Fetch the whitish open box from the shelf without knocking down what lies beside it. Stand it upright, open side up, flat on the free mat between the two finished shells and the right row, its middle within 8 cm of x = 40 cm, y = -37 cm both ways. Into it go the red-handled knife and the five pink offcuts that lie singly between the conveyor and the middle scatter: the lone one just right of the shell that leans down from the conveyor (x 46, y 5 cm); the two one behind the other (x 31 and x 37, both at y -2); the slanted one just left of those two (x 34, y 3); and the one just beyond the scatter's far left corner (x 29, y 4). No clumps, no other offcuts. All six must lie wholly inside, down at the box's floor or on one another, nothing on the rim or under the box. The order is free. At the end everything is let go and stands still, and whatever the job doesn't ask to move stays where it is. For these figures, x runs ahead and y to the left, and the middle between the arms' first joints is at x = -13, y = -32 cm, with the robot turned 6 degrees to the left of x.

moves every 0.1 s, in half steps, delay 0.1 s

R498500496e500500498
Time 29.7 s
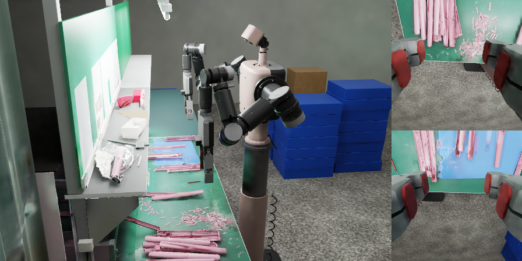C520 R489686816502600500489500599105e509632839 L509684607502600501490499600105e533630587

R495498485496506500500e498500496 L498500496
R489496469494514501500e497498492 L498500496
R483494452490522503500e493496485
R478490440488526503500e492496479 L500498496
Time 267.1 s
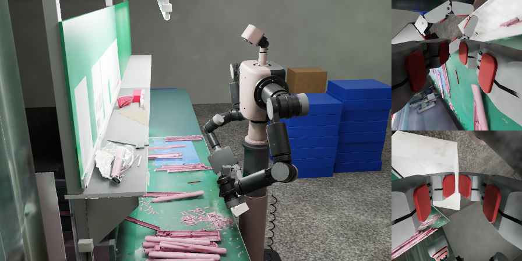C520 R558757694540565435587452505009e559682804 L539735683512548587485587453024e581666575

hold
hold
hold
hold
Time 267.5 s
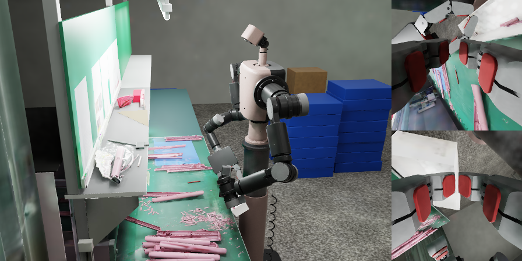C520 R558757694540565435587452505009e559682804 L539735683512548587485587453024e581666575

hold
hold
hold
hold
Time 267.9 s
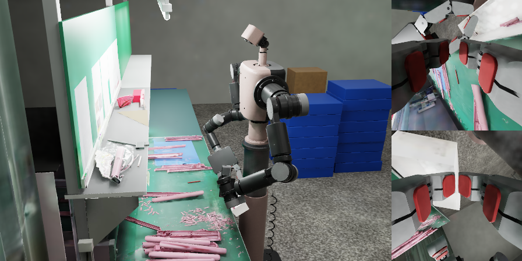C520 R558757694540565435587452505009e559682804 L539735683512548587485587453024e581666575

hold
hold
hold
hold
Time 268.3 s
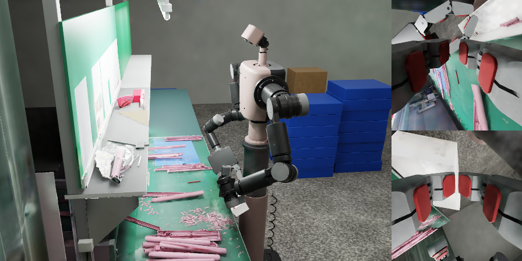C520 R558757694540565435587452505009e559682804 L539735683512548587485587453024e581666575

hold
hold
hold
hold
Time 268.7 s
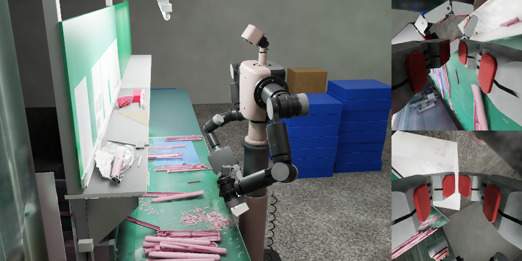C520 R558757694540565435587452505009e559682804 L539735683512548587485587453023e581666575

hold
hold
hold
hold
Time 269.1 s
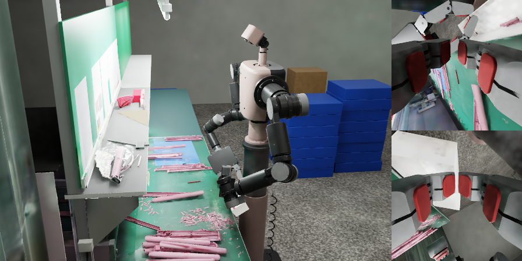C520 R558757694540565435587452505009e559682804 L539735683512548587485587453021e581666575

hold
hold
hold
hold
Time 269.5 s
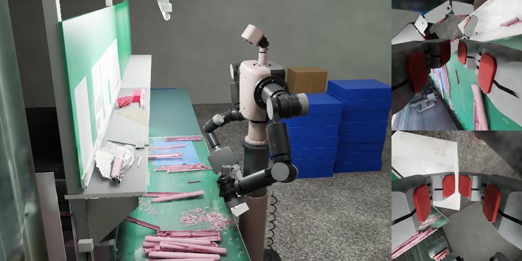C520 R558757694540565435587452505009e559682804 L539735683512548587485587453023e581666575

hold
hold
hold
hold
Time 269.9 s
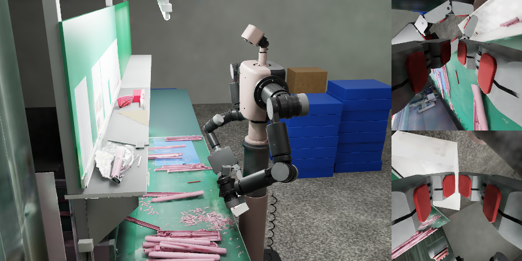C520 R558757694540565435587452505009e559682804 L539735683512548587485587453021e581666575

hold
hold
hold
hold
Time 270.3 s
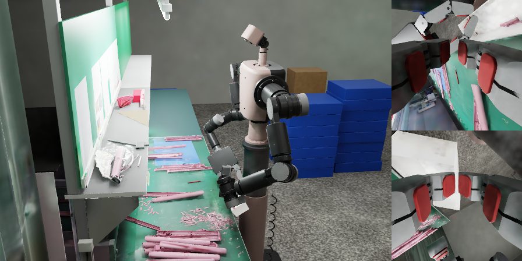C520 R558757694540565435587452505009e559682804 L539735683512548587485587453021e581666575

hold
hold
hold
hold
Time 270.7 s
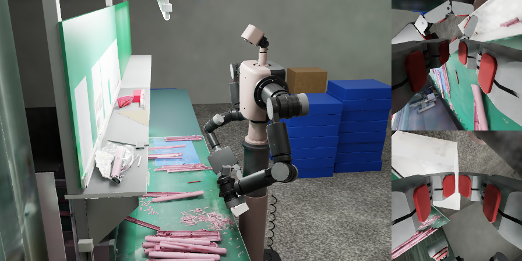C520 R558757694540565435587452505009e559682804 L539735683512548587485587453022e581666575

hold
hold
hold
hold
